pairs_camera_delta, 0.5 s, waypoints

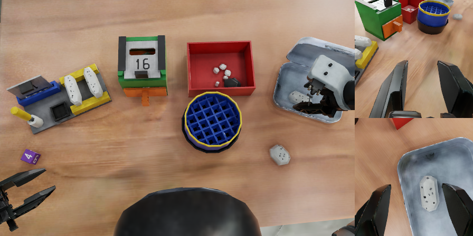R 276 -47 658, -47 -1 88, 55 -78 28, 53. L -232 112 527, 79 -41 46, 56 78 -27, 32. Camera 689, 0 -25 -97

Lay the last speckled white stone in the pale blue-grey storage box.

R: position x=-32 y=+46 z=-20 rotation rx=+0.9 ry=-11.5 rz=+9.7 grip=+1 | L: position x=+0 y=+0 z=-1 rotation rx=-0.1 ry=+0.1 rz=+0.2 grip=-1
